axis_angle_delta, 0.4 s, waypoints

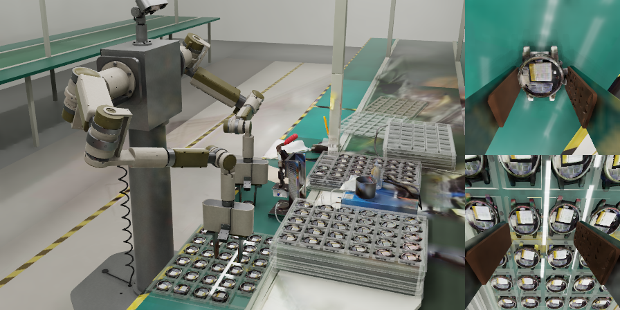R 450 -351 60, 0 0 -100, -100 -4 0, 67. L 356 111 16, 0 -1 -100, -96 -27 0, 48. Camera 946 -1677 896, -32 88 -34, 94 34 0

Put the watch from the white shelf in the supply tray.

right position: -2.6 11.6 0.4; rotation: -0.38 0.32 -0.87 0.7; gripper: 6.7
left position: 1.3 1.9 3.0; rotation: -0.11 0.41 -0.91 0.2; gripper: 3.9
